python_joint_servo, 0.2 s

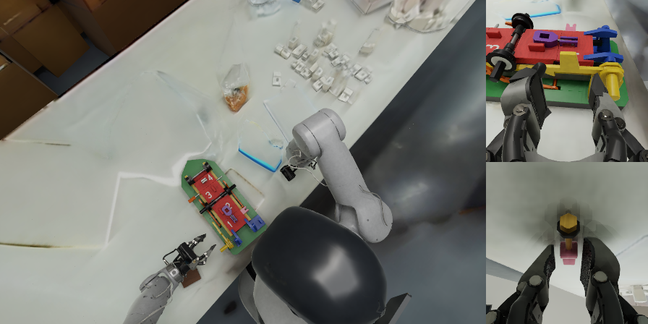R joints 41 -81 -107 -118 -4 -2 14, 253 -439 14, -7 -37 -93, 98 -19 0, 27. L joints -23 -52 79 -96 38 -16 69, 309 129 133, -6 -98 -20, -100 6 1, 41. Camera 209 44 1186, 20 -22 -95, -74 -68 0
right.servo_j([0.720, -1.417, -1.868, -2.067, -0.075, -0.035, 0.245])
right.gripper.move(0.027)
left.servo_j([-0.402, -0.910, 1.372, -1.668, 0.664, -0.279, 1.199])
left.gripper.move(0.041)

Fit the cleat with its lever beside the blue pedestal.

right.servo_j([0.721, -1.416, -1.869, -2.066, -0.076, -0.036, 0.243])
right.gripper.move(0.000)
left.gripper.move(0.042)
